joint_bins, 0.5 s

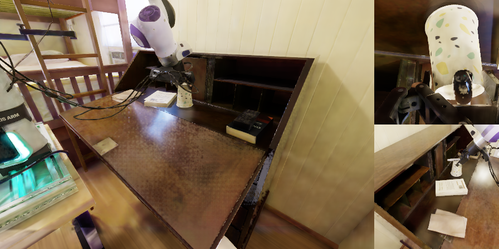R joints -3 17 -9 -127 92 162 -110, 612 -145 106, 60 14 -78, -23 97 0, 65. Camera 71 -657 294, 65 59 -47, 67 -74 1

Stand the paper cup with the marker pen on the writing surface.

128 131 128 129 134 127 122 197
